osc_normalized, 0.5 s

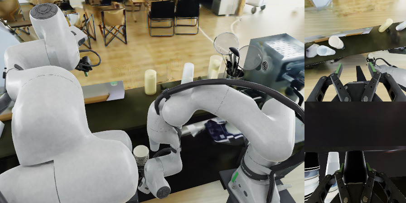R 368 104 67, 86 17 -48, -20 98 -1, 74. L 349 360 718, 48 -1 -88, -1 -100 0, 91. Camera -462 205 1209, 76 -15 -63, -18 -98 1

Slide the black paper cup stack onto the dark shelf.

[0.434, 0.097, -0.040, 0.000, 0.000, 0.000, 0.24, 0.000, 0.000, 0.000, 0.000, 0.000, 0.000, -1.00]
